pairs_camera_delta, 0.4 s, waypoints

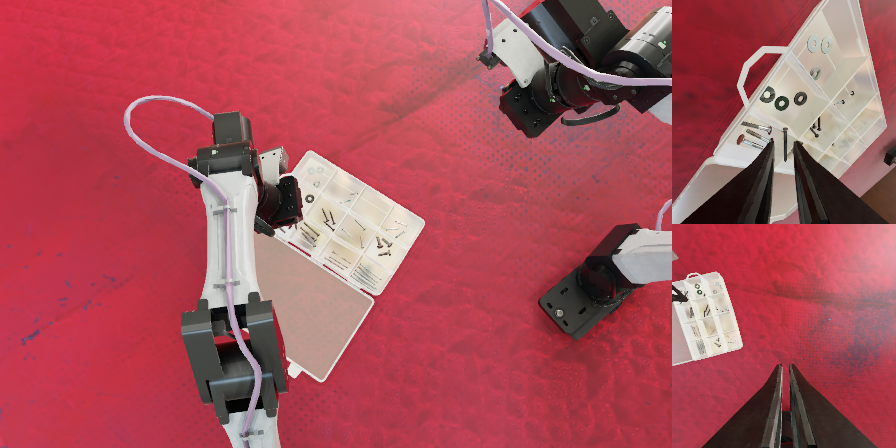R 235 -161 756, -22 -3 97, 74 -66 15, 7. L -74 -11 928, 37 23 90, 92 -24 -32, 19. Camera 923, 0 -29 -96

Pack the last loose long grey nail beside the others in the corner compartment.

R: position x=+0 y=+0 z=-1 rotation rx=-0.2 ry=+0.2 rz=+0.3 grip=-1 | L: position x=+0 y=-1 z=+1 rotation rx=-0.1 ry=-0.1 rz=-0.3 grip=+2
